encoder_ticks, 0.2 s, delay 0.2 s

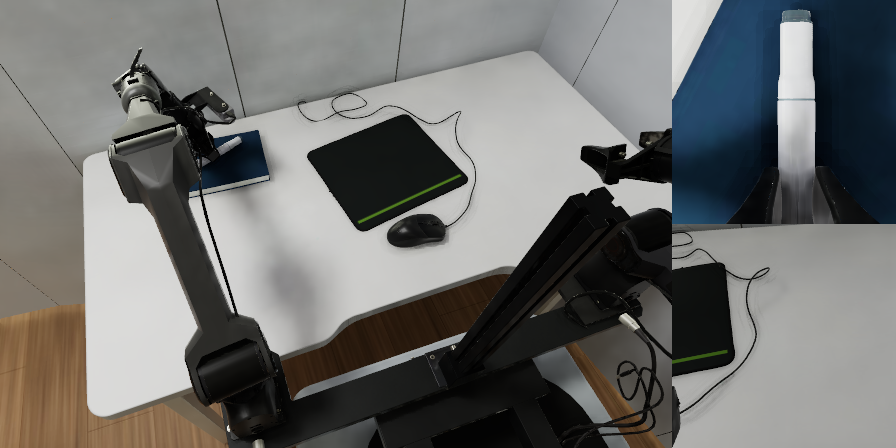R joints 2 -1 -28 -2 63 4, 110 -312 246, 86 0 -52, -2 -100 -4, 100. L joints 5 142 -120 -21 69 79, 514 284 42, 11 -32 -94, -91 -41 3, 15. Camera -196 231 714, 54 -17 -82, -32 -95 -1
2067,2034,1730,2021,2767,2091,100,2110,3663,686,1805,2831,2951,15

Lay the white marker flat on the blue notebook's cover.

2067,2034,1730,2021,2767,2091,100,2108,3661,710,1808,2798,2961,0
